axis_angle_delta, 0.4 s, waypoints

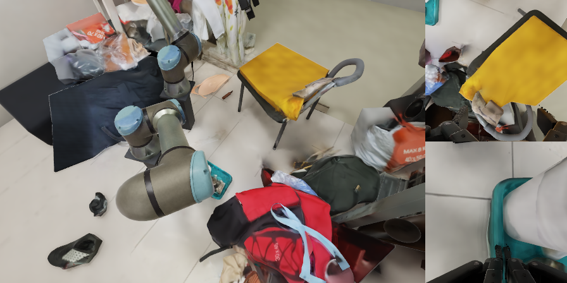R 252 -250 85, -9 35 -93, 34 89 30, 4. L 382 257 774, 48 0 -88, 2 100 1, 88. Camera 473 -548 1157, -19 48 -86, 96 28 -5

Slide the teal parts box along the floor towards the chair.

right position: -0.1 0.1 -0.1; rotation: 0.99 0.06 -0.10 0.2; gripper: 1.7
